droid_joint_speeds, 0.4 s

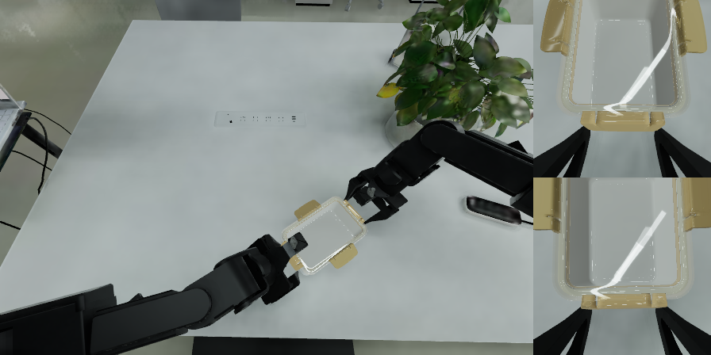R joints -41 42 64 -86 3 77 2, 429 -187 66, -26 40 -88, 84 54 0, 63. L joints 8 -29 -73 114 16 17 -50, 313 -13 61, 34 -52 -78, -84 -54 -1, 62. Torso joints 40. Base. Camera 221 27 593, 49 0 -87, 1 -100 0

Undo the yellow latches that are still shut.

[-0.06, -0.01, 0.20, -0.23, -0.97, -0.20, 1.65, 0.48, 0.22, 0.24, -0.03, 0.03, 0.03, 0.07, -1.05, 0.48, 0.000, 0.000, 0.000, -0.002]
